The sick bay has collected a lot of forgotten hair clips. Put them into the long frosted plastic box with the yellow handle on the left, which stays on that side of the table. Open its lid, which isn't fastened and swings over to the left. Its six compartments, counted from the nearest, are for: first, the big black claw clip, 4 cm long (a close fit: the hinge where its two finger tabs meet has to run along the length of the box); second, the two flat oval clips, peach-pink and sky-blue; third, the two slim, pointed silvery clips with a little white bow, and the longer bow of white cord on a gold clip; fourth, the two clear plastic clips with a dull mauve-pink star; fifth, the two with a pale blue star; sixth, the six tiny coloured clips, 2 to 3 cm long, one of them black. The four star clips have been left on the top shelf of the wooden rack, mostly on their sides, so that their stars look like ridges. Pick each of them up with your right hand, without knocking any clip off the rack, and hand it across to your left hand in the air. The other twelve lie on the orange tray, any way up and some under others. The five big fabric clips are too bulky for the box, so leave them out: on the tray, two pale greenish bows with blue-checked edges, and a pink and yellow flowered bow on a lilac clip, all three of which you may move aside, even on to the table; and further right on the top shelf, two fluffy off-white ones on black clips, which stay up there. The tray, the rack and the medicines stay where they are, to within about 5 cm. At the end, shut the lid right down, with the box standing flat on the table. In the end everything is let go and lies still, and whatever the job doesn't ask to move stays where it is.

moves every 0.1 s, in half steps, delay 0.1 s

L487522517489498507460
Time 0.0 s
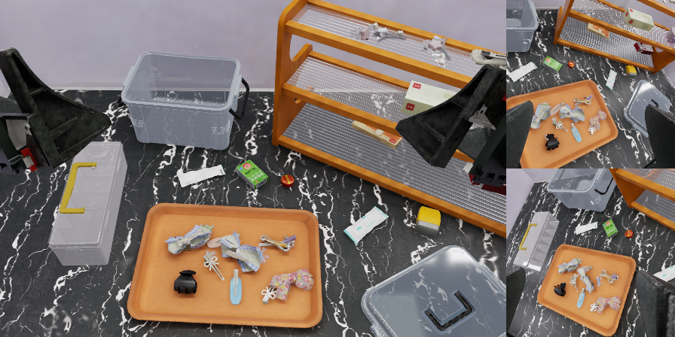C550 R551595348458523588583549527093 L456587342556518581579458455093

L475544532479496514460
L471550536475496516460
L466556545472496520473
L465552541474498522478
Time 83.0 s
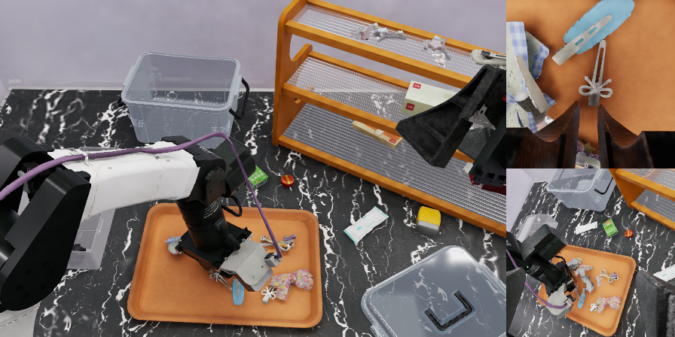C550 R551596348458523588583549527093 L484684352519597486439501421014

L497504492
L497504490
L497504490
L497504490
L497504490
L497504490
L497504490
L497504490
L497504490
L497504490
L497504490
L497496490500502504508
L497488490500502504508
L499482488498506502506
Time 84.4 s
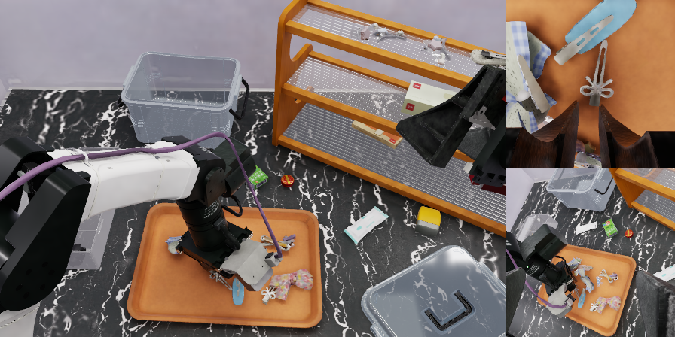C550 R551596348458523588583549527093 L485684352520597487439502421021

L499474484494510500500
L503468482490518497500
L506462479485526491500
L509462491491524491500
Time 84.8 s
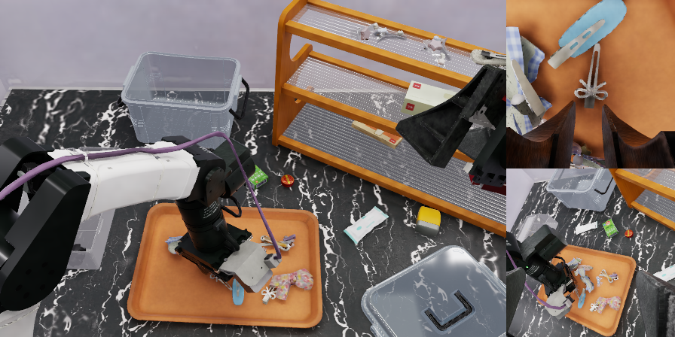C550 R551596348458523588583549527093 L484683349520596481436498423021

L510466501497518490500
L506480505502512494500
L505490508504508498500
L503496510504506498500
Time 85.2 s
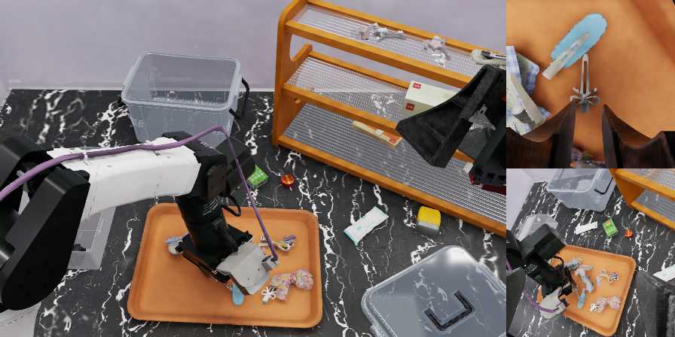C550 R551596348458523588583549527093 L486682348522595477432498427021

L501496512504506498500
L501492512506506498500
L501494510506506498500
L501498510506506498500
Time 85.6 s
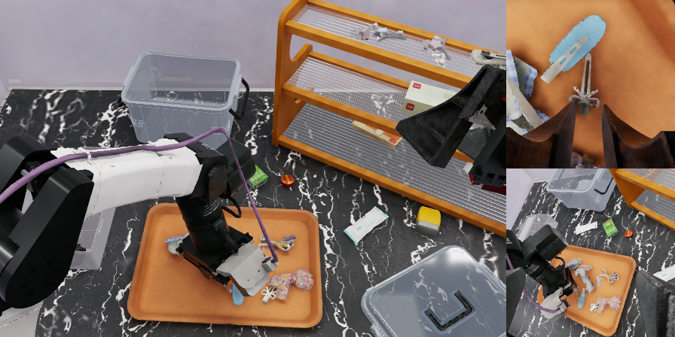C550 R551596348458523588583549527093 L486683348522595477431498427021

L501502510504506500500
L501504510504504500500
L501502510504504500500
L499502510504504500500
L501502510504504500500
L499502510504504500500
L499502510504504500500
L499502508504504500500
L501502508504504500500
L501502508504504500500
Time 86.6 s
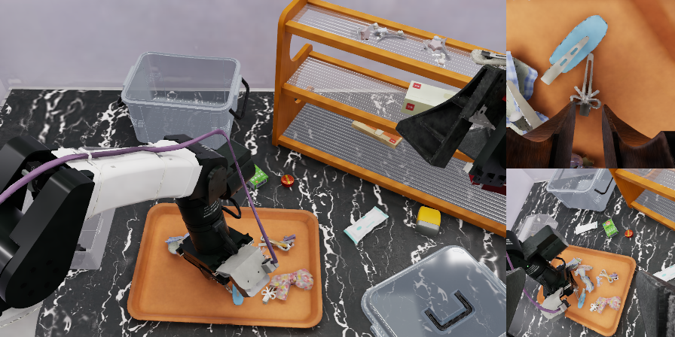C550 R551596348458523588583549527093 L486684348522595477431498428021

L501502508
L499502508
L499502508
L498502506
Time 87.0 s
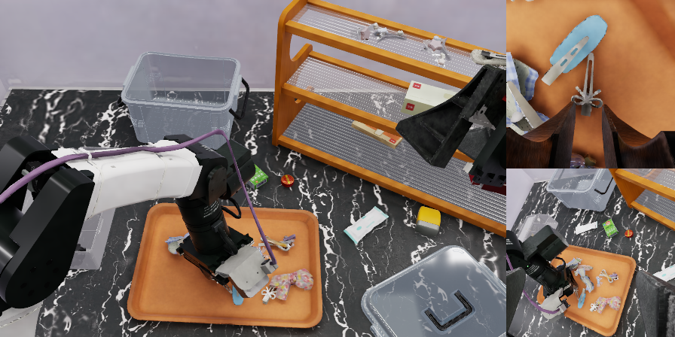C550 R551596348458523588583549527093 L486684348522595477430499429021

L498502506
L498502506
L498502506
L498502504
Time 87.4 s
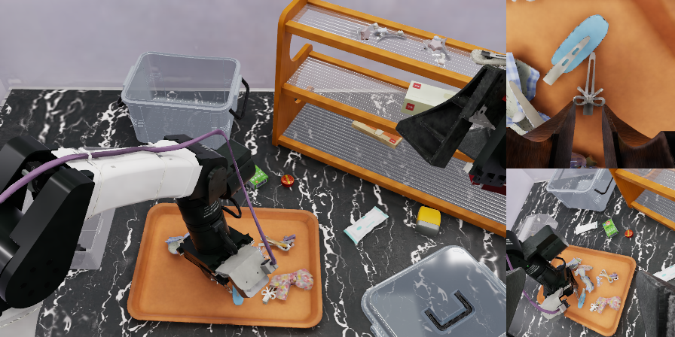C550 R551596348458523588583549527093 L486684348522595477429499429021

L498502504
L498502504
L498502504
L498502504
L498502504
L498502504
L498502504502500500494
L498502504502500502494
L498502504502500502494
L498502504502500500491
L498502504502500500494
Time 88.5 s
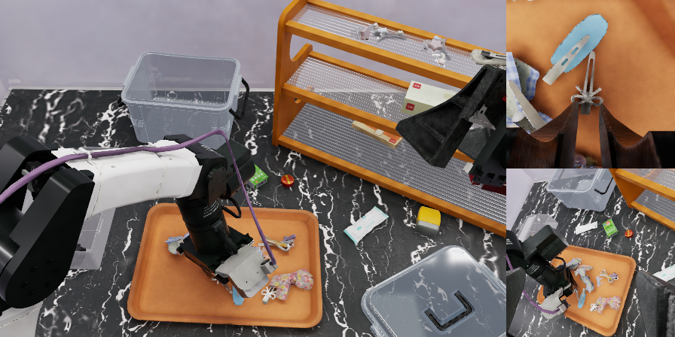C550 R551596348458523588583549527093 L486684348522595477429499429015

L498502504502500500492
L500500506502500500495
L500500506502500500495
L500500506502500500495
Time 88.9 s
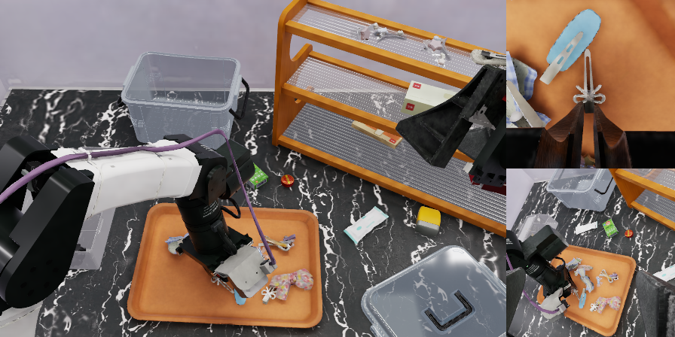C550 R551596348458523588583549527093 L486684348522595477430499429007

L500500506502500500495
L500500506502500500495
L500500506502500500504
L500500506
L500500506
L500500506
L500500506
L500500506
L500500506
L500500506
L500500506
L500500506
L500500506
L500500506
L500500506
L500486506
L500472506
L498438506
L498404506
L477372514504490504500
L451354512503484510500
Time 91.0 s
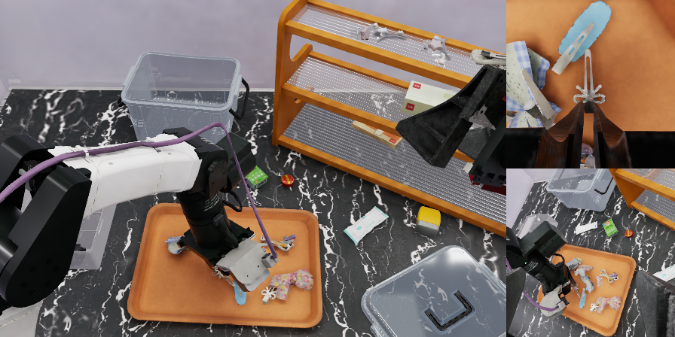C550 R551596348458523588583549527093 L487679352522595479430501429007

L413352513503472516500
L424376502501476514500
L410380501503470516500
L409402497501470518500
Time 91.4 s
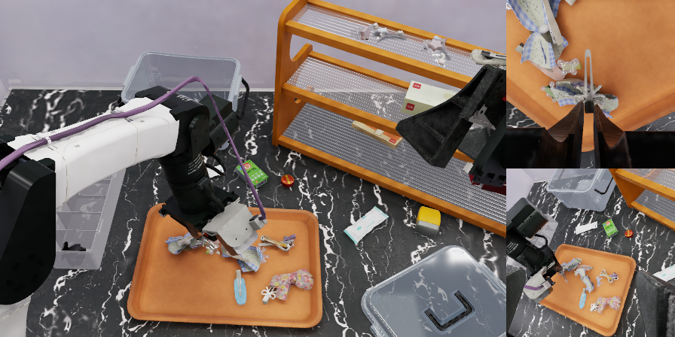C550 R551596348458523588583549527093 L478666358519597484437500422007

L402410504504466520500
L400416510505464518500
L401424512507462517500
L403432512509464517500
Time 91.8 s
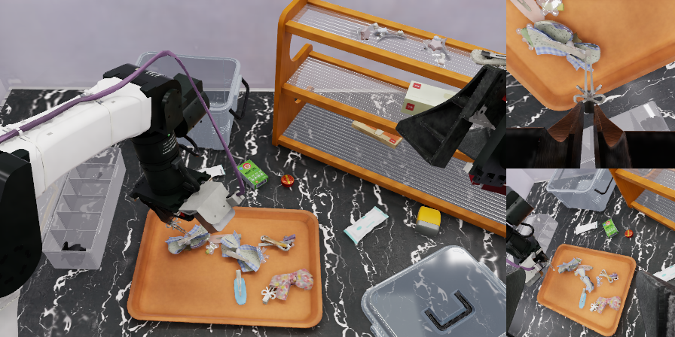C550 R551596348458523588583549527093 L466662362513598487448496415007

L408436509509464517500
L407438514511464517500
L407440516512464519500
L411440515511464517500
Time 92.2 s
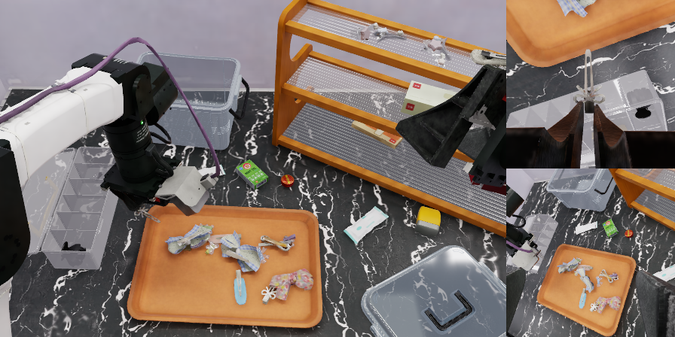C550 R551596348458523588583549527093 L450661368506599492464494407007

L411446517512464519500
L413452515509464517500
L417460515507466517500
L438464507505474514500
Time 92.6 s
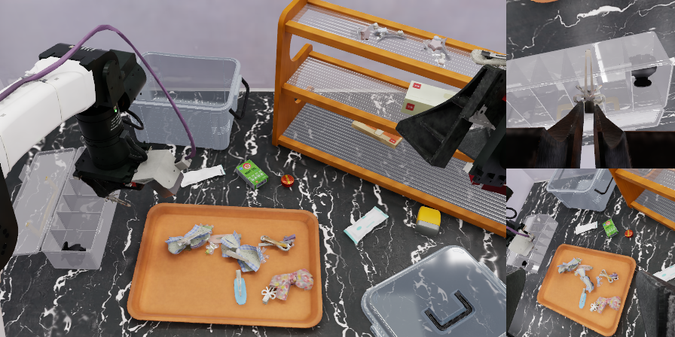C550 R551596348458523588583549527093 L437659373499600498480498402007

L452478504503478512500
L464484501503482510500
L468486501505482510500
L468488501505482508500
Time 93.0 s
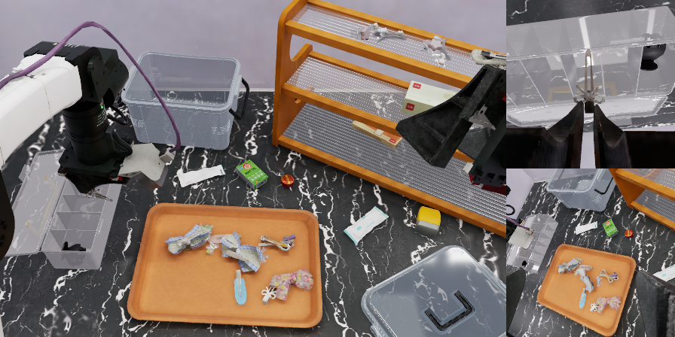C550 R551596348458523588583549527093 L431660375495600498487497401007

L472488498505484508500
L477488492502486506500
L479490488500488506500
L481490487498488504500
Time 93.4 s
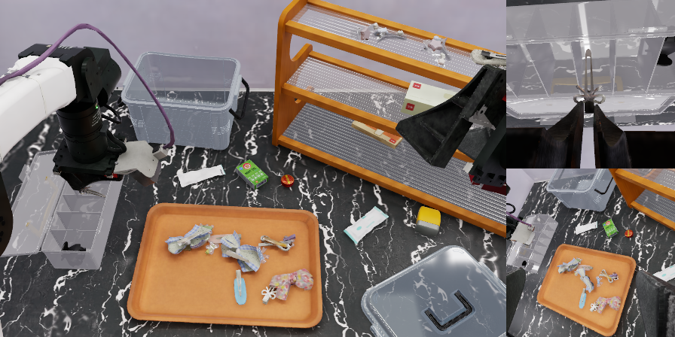C550 R551596348458523588583549527093 L427661377493600501492500400007

L481490487498488504500
L481490487498488504500
L487486485498490504500
L493482483498492504500
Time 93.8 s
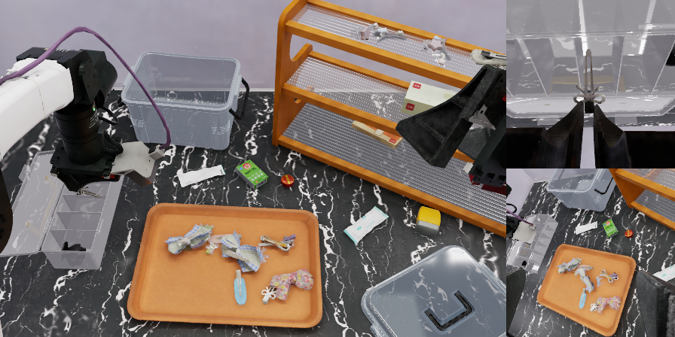C550 R551596348458523588583549527093 L425663378492600501494500400007

L494480480498492504500
L496480480496492502500
L496480480496494502500
L498480480496494502500
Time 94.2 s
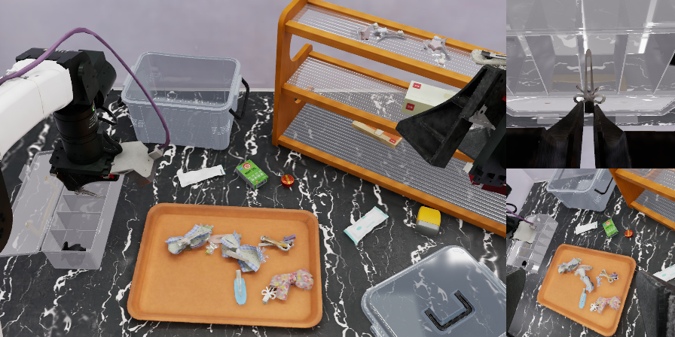C550 R551596348458523588583549527093 L425663378491600501495501400007

L499478482
L499480484
L499480490
L502480496
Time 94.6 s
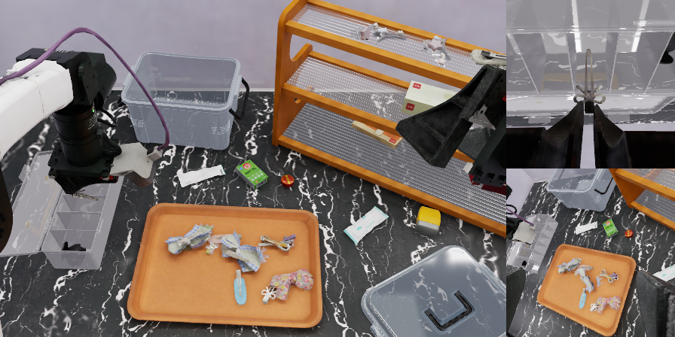C550 R551596348458523588583549527093 L424663376490599498498497400007

L502482502
L502482506506502500500
L503484508508502499500
L503488508506502500500
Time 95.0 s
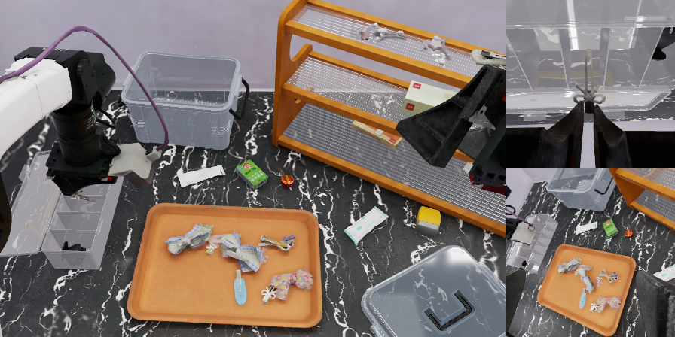C550 R551596348458523588583549527093 L424661375490599498498498400007

L502496506
L502502506
L500506504
L500506504
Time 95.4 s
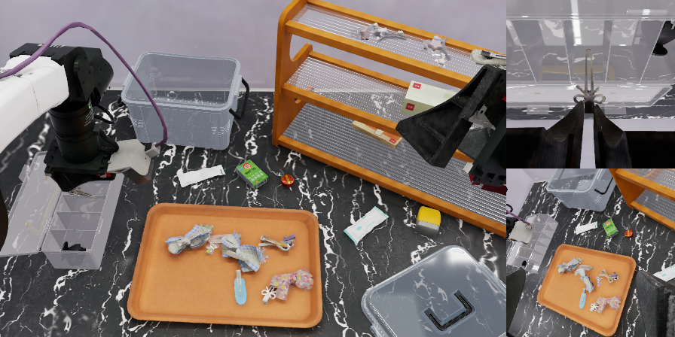C550 R551596348458523588583549527093 L424660376490599500498500400007

L500506502
L500506502
L500506502
L500506502
L500504502
L500504500
L500504500
L502522498
L502538494
L501556490
L501566484
L501560492
L502554498
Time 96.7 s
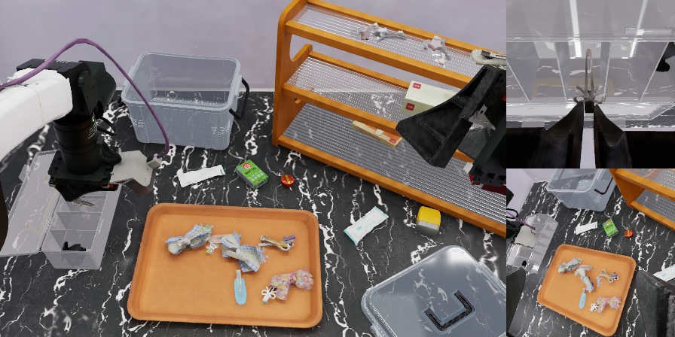C550 R551596348458523588583549527093 L424668374490599499498499400007

L502552502
L502554500
L502552498
L502548498
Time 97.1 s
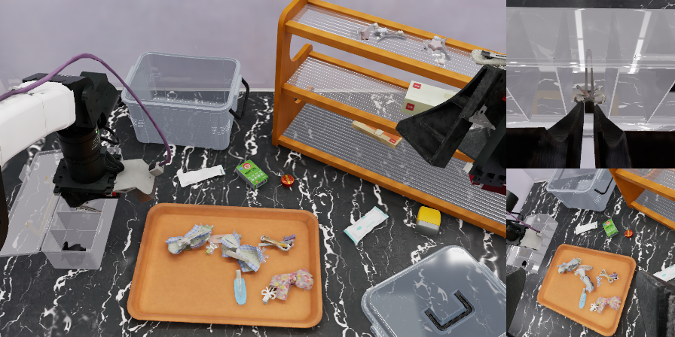C550 R551596348458523588583549527093 L424672376490599502498502400007

L502538494494498500500
L501530492494498500500
L501524488494498500514
L501520486494498500506
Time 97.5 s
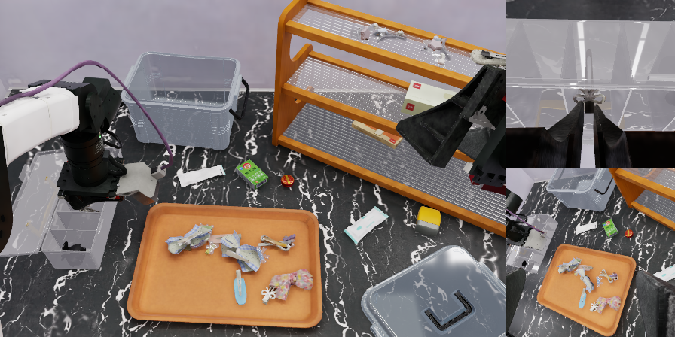C550 R551596348458523588583549527093 L424675377490599502498502400007

L501520484492498501500
L501520484492500501500
L501518486492500501500
L501514488
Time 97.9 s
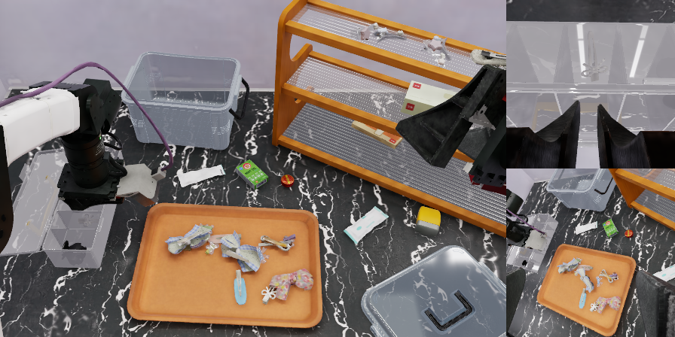C550 R551596348458523588583549527093 L424676376490599501498501400013

L502508494
L502502494
L500500496
L500492500
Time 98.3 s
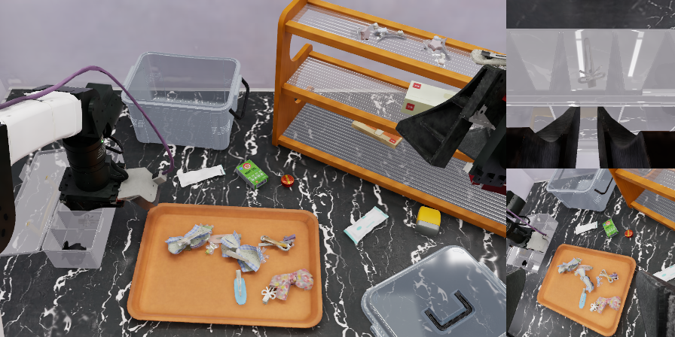C550 R551596348458523588583549527093 L424677376490599500498500400013

L500484502
L500468504
L500452504
L501438508
L501430508
L500412502
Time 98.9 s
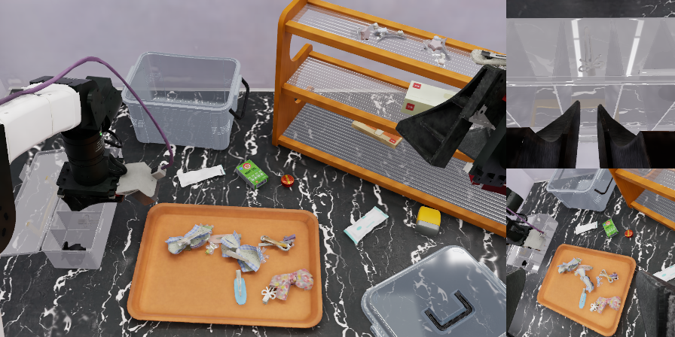C550 R551596348458523588583549527093 L424672376490599499498498400013

L500396498
L527406484506488496509
L554422470509478491509
L563444463509474491507
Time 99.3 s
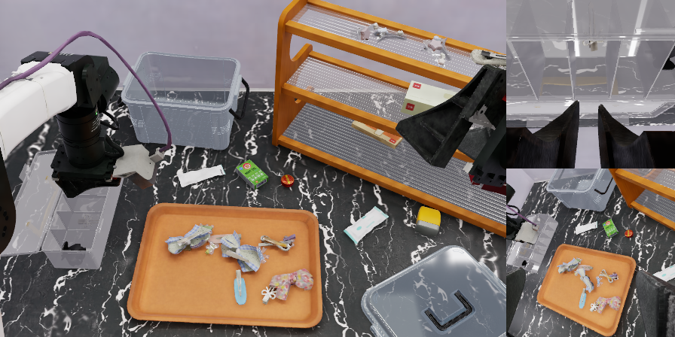C550 R551596348458523588583549527093 L426664375489599498501498400021

L575458462511468487500
L579472460511462485500
L577484458511460483500
L583486461513460483500
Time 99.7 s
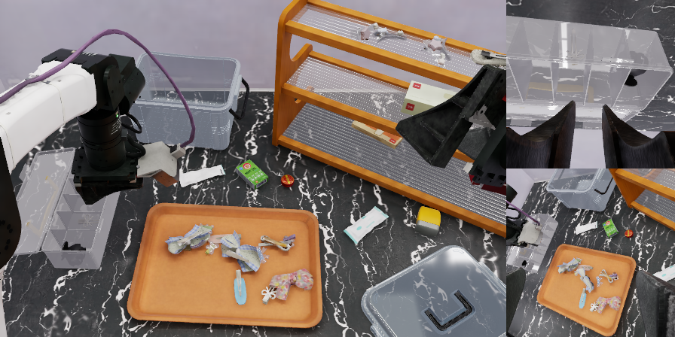C550 R551596348458523588583549527093 L437662369491600498514499401021

L589482465516458481500
L586478473518458480500
L590478475520456478500
L592478474520456478500
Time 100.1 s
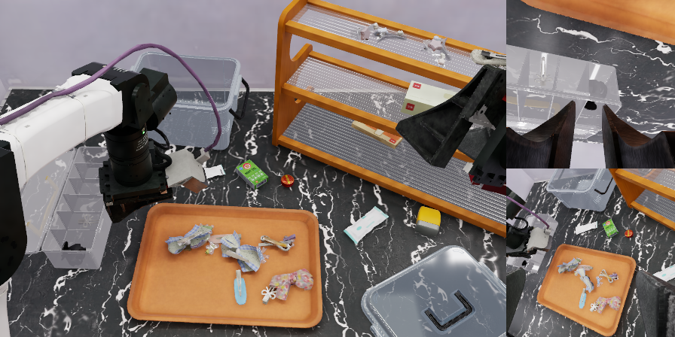C550 R551596348458523588583549527093 L448663363494600499527501404021

L588480475518458478500
L592480474518458476500
L594480474518456476500
L590480477518456476500
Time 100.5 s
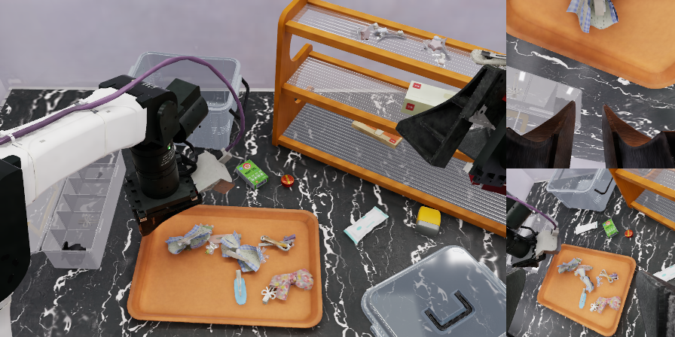C550 R551596348458523588583549527093 L459664357498600503543504410021

L594482476518456476500
L597484478518456476500
L593484480518458476500
L593486480518456476500
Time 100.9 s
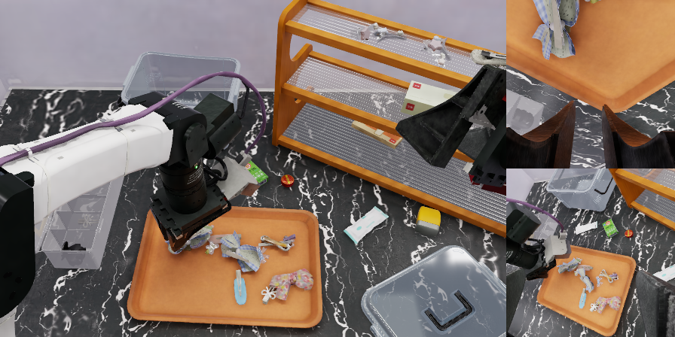C550 R551596348458523588583549527093 L474665350502600508560505420021

L593490480518456476500
L589492483518456476500
L593494484520456476500
L591494487520456478500
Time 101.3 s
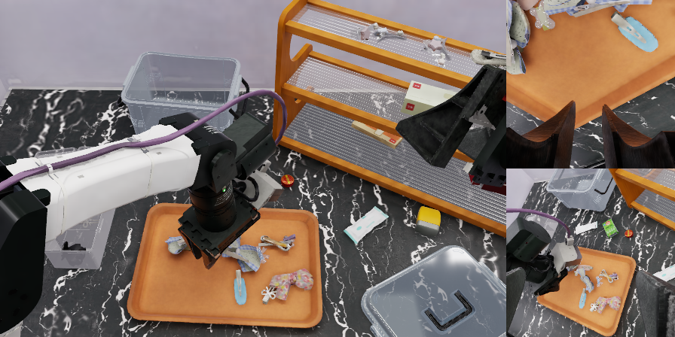C550 R551596348458523588583549527093 L486668344506599512573503432021

L588494491520458480500
L566492501517466483500
L555496506515470485500
L549500510513472487500
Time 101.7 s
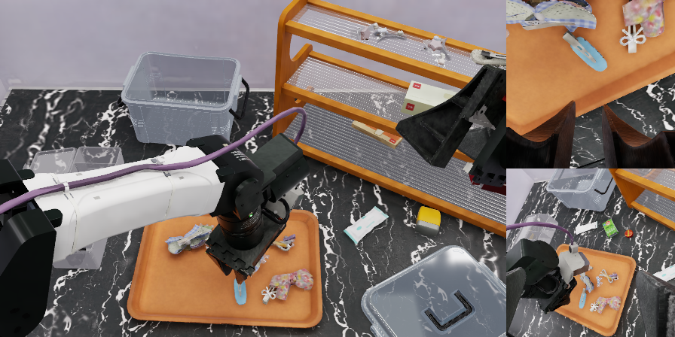C550 R551596348458523588583549527093 L496668338510598518582502442021

L545502510513474489500
L543502511511478491500
L543496509511482489500
L539492513511486489500
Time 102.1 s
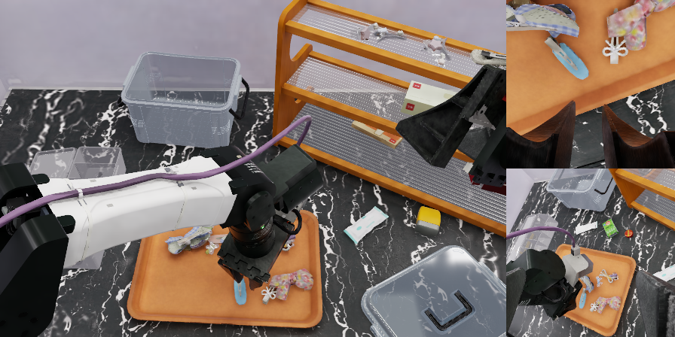C550 R551596348458523588583549527093 L500670337509598520587502451021

L537488517513486489500
L536488519513488489500
L538488519513488489500
L536486519513490489500
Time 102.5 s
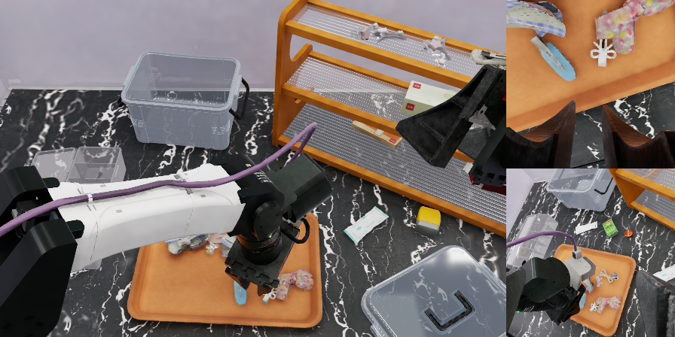C550 R551596348458523588583549527093 L502671335509597521589501455021

L532484522513492491500
L528482524511494491500
L524480526511496491500
L522480528511496491500
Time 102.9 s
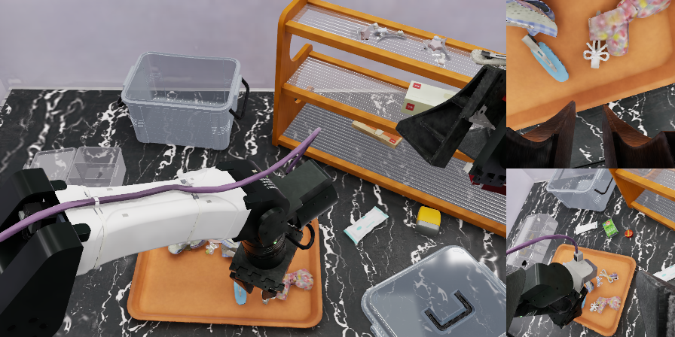C550 R551596348458523588583549527093 L504672335508597521590502457021

L522478528511498489500
L522478528511498489500
L520480524511498491500
L515484517507500493500
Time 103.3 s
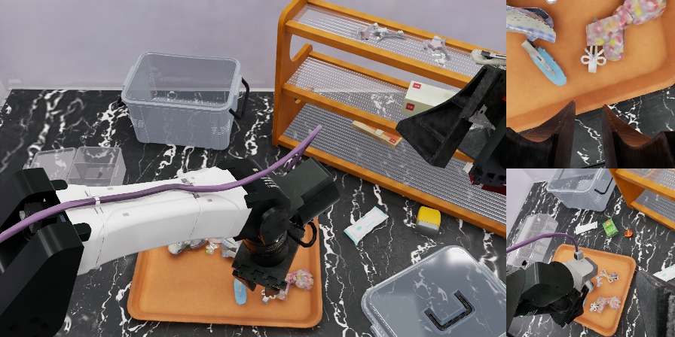C550 R551596348458523588583549527093 L505671336510597524591501458021

L509490509506500496500
L502494504
hold
hold
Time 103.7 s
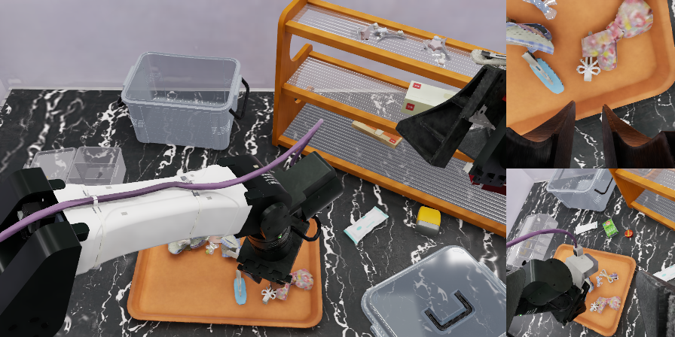C550 R551596348458523588583549527093 L507670338512596527591500458021

L498498498
L498498498
L498498498
L498498498
L498498498
L498498498
L498498498
hold
L496522498500504500500
L494540496498508502500
L494544496498508502500
L496546498498508500500
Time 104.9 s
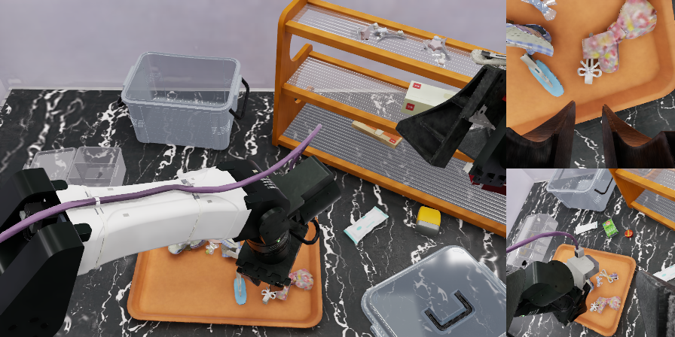C550 R551596348458523588583549527093 L506672338512596527591500458021

L502544502500508500500
L500542500498508500500
L500540500498506500500
L500542500498506502500
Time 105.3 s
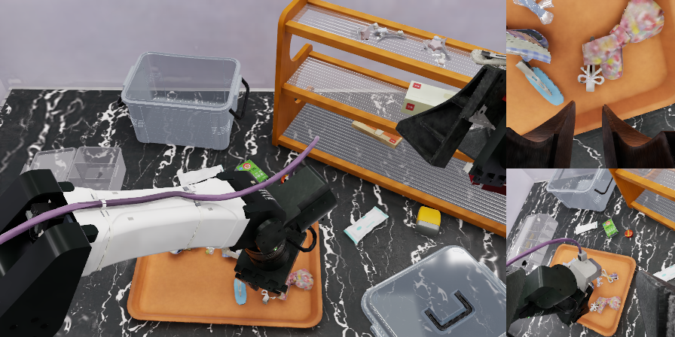C550 R551596348458523588583549527093 L506676338514595528590500456021

L498546498496504502500
L498542498496504504500
L496538496494504504500
L494536495495504506500
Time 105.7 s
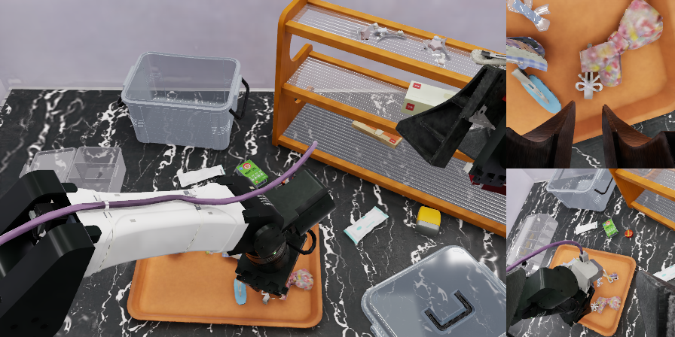C550 R551596348458523588583549527093 L507678338516595529590499455021

L494538495495504506500
L491544493493504507500
L491548493493504507500
L491552493493504507500
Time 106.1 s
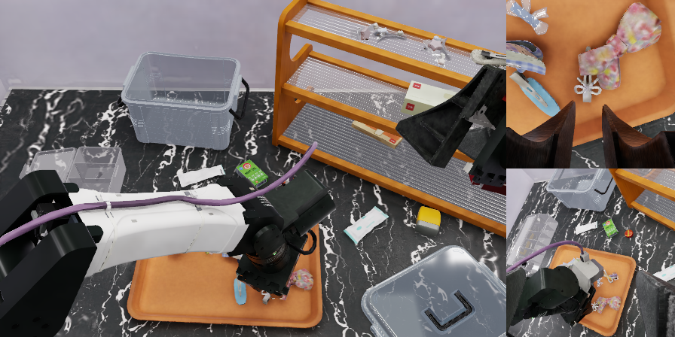C550 R551596348458523588583549527093 L507678338516594529590499455021

L491546493493504507500
L492540495495504506500
L494534495495504506494
L491532493495504506494
